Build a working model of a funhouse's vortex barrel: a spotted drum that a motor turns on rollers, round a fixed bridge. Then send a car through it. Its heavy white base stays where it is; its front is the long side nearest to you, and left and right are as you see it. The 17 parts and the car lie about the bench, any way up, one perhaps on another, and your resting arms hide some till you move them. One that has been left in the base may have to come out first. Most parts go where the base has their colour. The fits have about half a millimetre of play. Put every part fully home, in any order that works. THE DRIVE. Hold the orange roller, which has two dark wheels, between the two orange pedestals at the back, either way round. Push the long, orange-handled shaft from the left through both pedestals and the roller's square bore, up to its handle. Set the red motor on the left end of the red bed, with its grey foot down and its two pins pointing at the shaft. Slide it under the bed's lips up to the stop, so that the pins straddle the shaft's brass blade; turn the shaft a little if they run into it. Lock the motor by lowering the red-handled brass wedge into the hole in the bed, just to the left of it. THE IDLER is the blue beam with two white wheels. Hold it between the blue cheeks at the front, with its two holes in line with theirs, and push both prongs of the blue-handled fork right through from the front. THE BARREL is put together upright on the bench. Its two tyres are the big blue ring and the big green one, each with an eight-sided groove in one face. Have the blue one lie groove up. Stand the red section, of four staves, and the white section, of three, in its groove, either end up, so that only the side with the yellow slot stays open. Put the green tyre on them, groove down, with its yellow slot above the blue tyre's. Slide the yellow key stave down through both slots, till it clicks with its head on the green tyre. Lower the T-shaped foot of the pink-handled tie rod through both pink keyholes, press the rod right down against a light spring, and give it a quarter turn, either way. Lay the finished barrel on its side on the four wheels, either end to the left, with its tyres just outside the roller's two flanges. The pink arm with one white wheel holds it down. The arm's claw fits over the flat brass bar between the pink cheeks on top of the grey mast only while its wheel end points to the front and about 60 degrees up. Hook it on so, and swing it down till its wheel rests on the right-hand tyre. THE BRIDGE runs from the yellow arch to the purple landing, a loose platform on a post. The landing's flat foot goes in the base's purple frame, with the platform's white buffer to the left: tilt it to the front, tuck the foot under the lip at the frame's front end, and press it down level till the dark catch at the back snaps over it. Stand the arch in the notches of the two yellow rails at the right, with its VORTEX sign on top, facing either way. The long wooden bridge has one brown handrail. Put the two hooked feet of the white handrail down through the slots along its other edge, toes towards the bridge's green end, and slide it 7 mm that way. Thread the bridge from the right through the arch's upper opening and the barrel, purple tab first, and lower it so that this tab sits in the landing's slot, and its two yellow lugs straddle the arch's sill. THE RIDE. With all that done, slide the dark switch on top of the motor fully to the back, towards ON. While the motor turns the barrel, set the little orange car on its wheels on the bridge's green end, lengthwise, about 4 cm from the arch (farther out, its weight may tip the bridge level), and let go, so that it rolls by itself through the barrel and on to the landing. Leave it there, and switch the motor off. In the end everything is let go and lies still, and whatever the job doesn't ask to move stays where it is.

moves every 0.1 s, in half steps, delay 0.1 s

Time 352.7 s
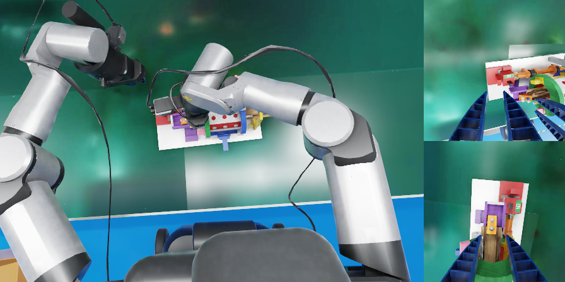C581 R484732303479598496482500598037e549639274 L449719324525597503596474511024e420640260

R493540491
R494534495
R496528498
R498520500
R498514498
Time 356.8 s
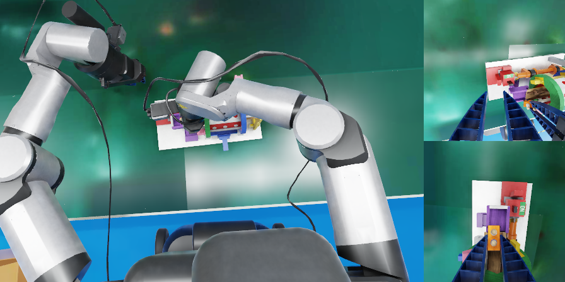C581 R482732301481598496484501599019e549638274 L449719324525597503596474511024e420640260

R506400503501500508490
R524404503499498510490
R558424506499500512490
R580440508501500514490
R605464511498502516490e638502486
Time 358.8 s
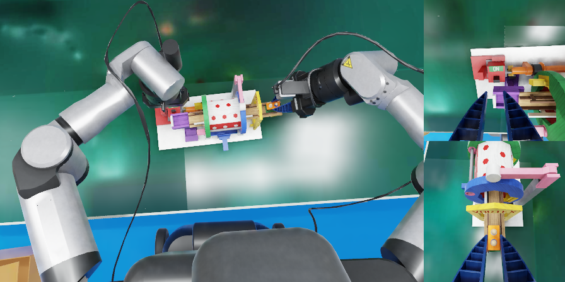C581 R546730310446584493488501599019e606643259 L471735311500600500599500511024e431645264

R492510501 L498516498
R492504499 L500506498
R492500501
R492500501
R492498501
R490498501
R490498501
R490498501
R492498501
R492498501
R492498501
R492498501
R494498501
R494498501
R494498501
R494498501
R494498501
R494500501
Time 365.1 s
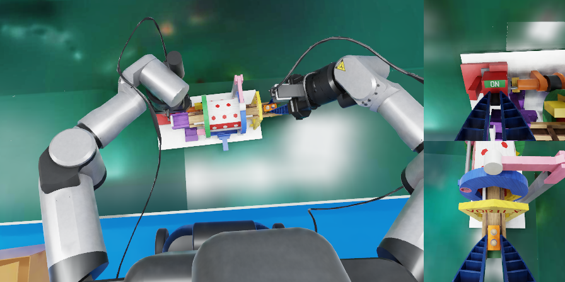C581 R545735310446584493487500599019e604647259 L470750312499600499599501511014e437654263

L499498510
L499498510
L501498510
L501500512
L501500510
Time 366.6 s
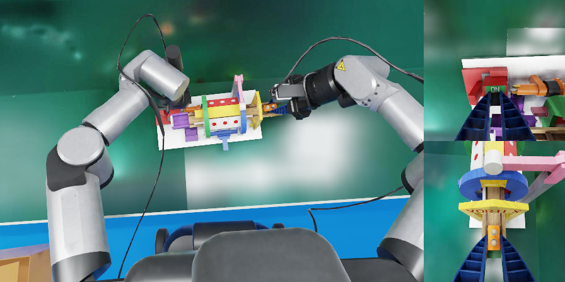C581 R545735310446584493487500599019e604647259 L470750314499600499599501511014e441654264

L501498506
L499500506
L499498506502500498514
L499498506502500498510
hold
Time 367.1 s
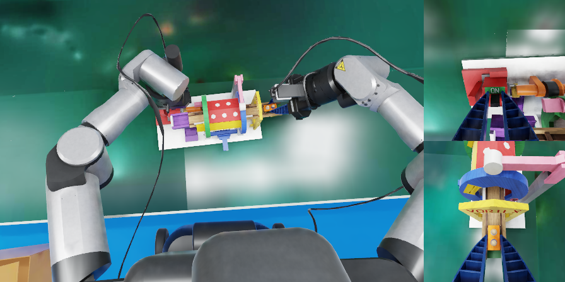C581 R545735310446584493487500599019e604647259 L469749315500600500599500511025e440654264

hold
L502500496
L503500490
L501502492
hold
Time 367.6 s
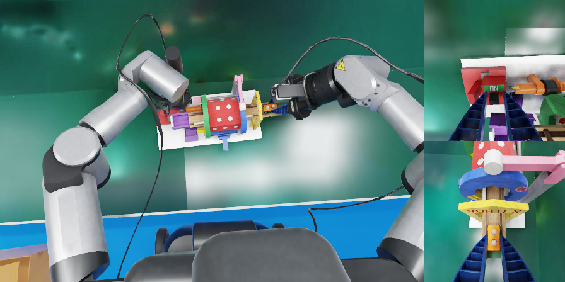C581 R545735310446584493487500599019e604647259 L470749314500600500599500511024e439654264

hold
hold
hold
hold
hold
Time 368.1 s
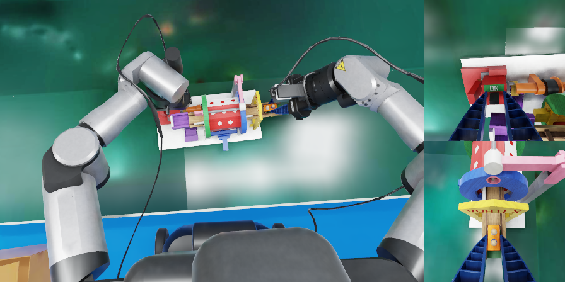C581 R545735310446584493487500599019e604647259 L470749314500600500599500511024e439654264

R500502500
R500504500
R500506500
R498506500
R496504500
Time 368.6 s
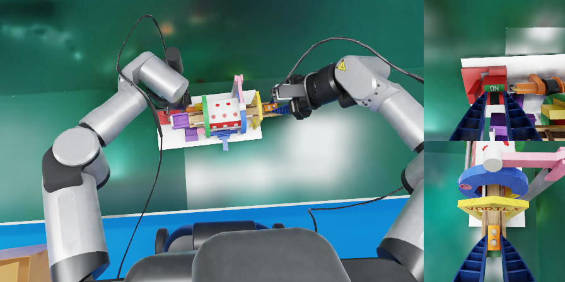C581 R546736311446584493487500599019e604647259 L470749314500600500599500511024e439654264

R496502500
R496500500
R496500500
R496500498
R496500498
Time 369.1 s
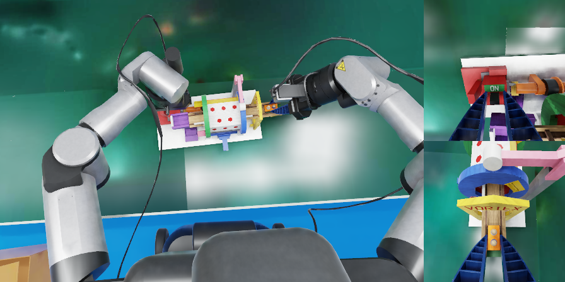C581 R546736311446584493487500599019e604647259 L470749314500600500599500511024e439654264

R496500500
hold
hold
hold
hold
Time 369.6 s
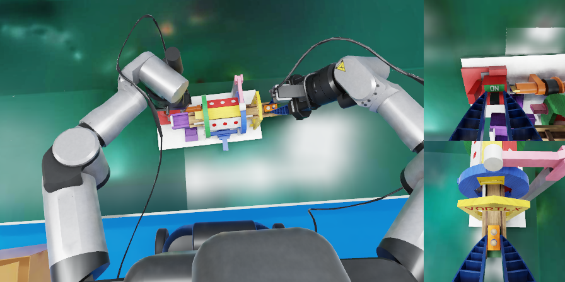C581 R546736310446584493487500599020e604647259 L470749314500600500599500511024e439654264

hold
R498500500500498500516
R498500500500498500516
R498498500500500500513
hold
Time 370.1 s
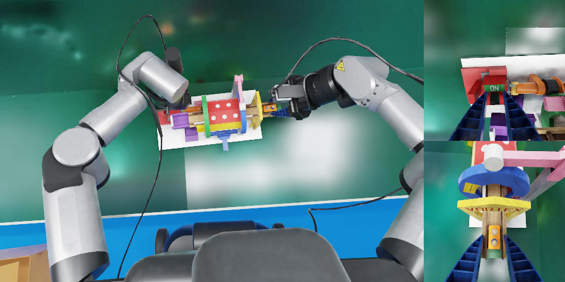C581 R545736310446584493487500599034e604647259 L470749314500600500599500511024e439654264

R508488501
R518476504
R531456507
R539438510
R543436511
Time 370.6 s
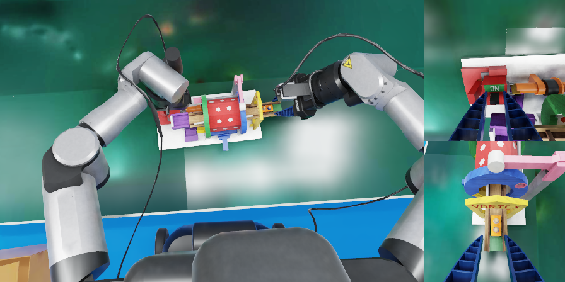C581 R550729310446584492486501599034e606644259 L470749314500600500599500511024e439654264

R541438510
R525462509
R509484507
R502496502
R504496502
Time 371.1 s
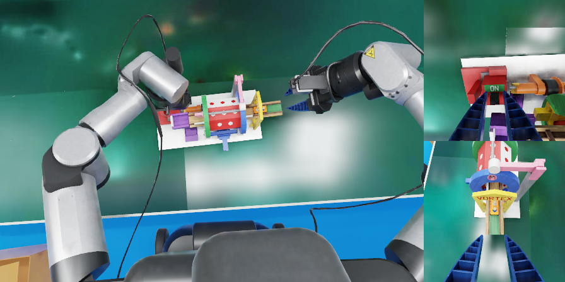C581 R554722311446584493487500599034e609639257 L470749314500600500599500511024e439654264

R504496502
R504496502
R504496502
R504496502
R502498502
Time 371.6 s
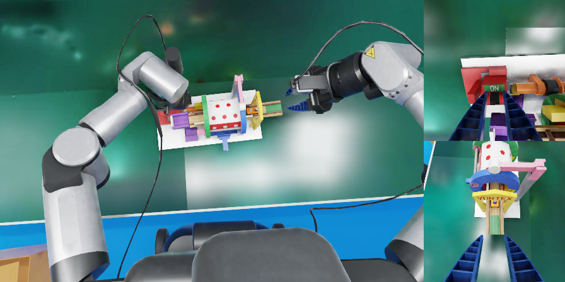C581 R554722311446584492486500599034e609639257 L470749314500600500599500511024e439654264

hold
hold
hold
hold
hold
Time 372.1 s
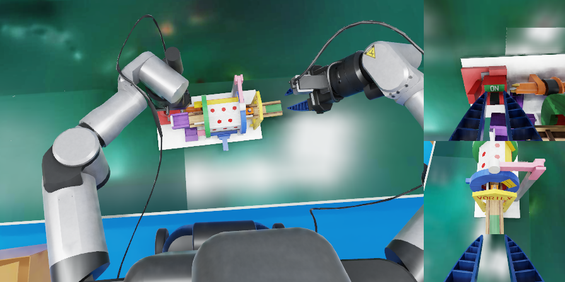C581 R555722311446584493486500599034e609639257 L470749314500600500599500511024e439654264

hold
hold
hold
hold
hold
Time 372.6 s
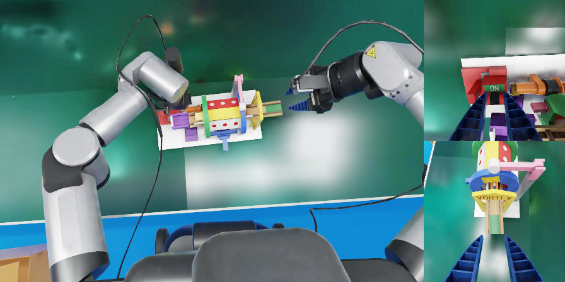C581 R555721311446584493487500599034e609639257 L470749314500600500599500511024e439654264

hold
hold
hold
hold
hold
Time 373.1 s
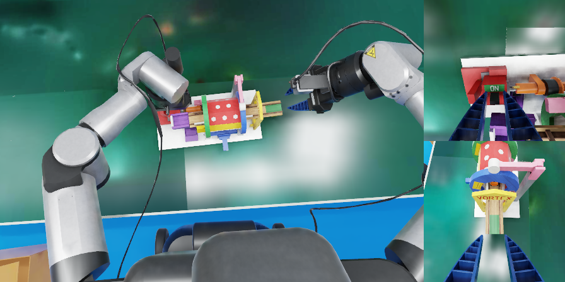C581 R555721311446584493487500599034e609639257 L470749314500600500599500511024e439654264

hold
hold
hold
hold
hold
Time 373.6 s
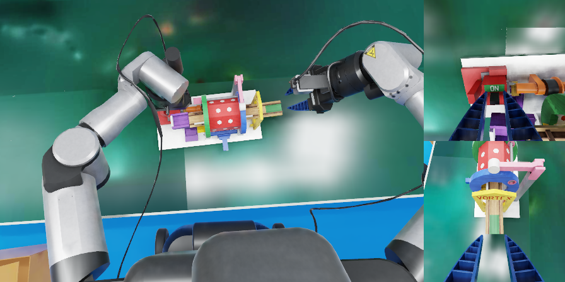C581 R555721311446584493487500599034e609639257 L470749314500600500599500511024e439654264

hold
hold
hold
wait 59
L500500500500500500495
L500500500500500500495
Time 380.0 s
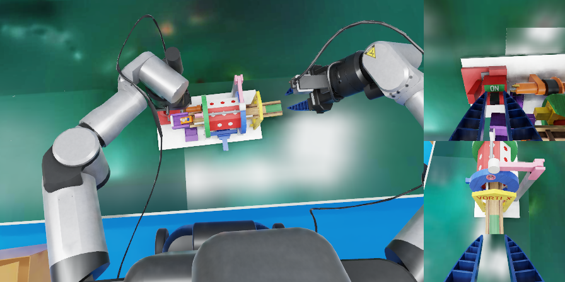C581 R555721311446584493487500599034e609639257 L470749314500600500599500511023e439654264

L500500500500500500495
L500500500500500500495
L500500500500500500495
L500500500500500500495
L500500500500500500495
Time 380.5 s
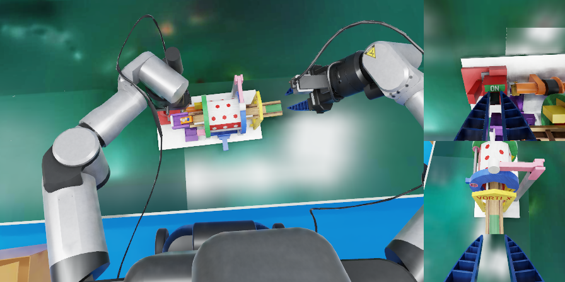C581 R555721311446584493487500599034e609639257 L470749314500600500599500511014e439654264

L500500500500500500495
L500500500500500500495
L500500500500500500495
L500500500500500500508
hold
